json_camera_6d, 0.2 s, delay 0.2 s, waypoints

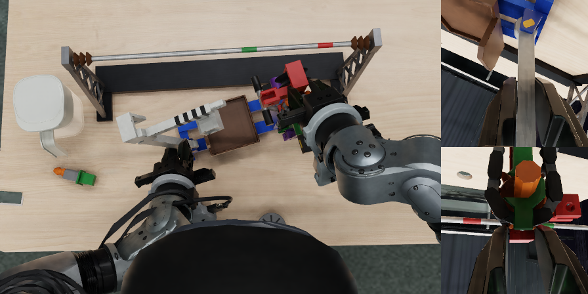R 101 -74 617, -23 -55 80, -95 31 -5, 20. L -64 -2 760, 1 -64 77, -90 34 29, 14. Camera 821, 0 -18 -98
{"right": {"position": [0.101, -0.074, 0.617], "rotation": [0.221, 0.774, 0.594, -0.949, 0.311, -0.052], "gripper": 0.020}, "left": {"position": [-0.064, -0.002, 0.760], "rotation": [0.441, 0.695, 0.567, -0.897, 0.336, 0.286], "gripper": 0.014}}

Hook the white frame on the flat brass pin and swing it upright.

{"right": {"position": [0.098, -0.072, 0.618], "rotation": [0.220, 0.775, 0.593, -0.947, 0.315, -0.061], "gripper": 0.000}, "left": {"position": [-0.052, 0.000, 0.760], "rotation": [0.304, 0.753, 0.584, -0.948, 0.301, 0.106], "gripper": 0.000}}
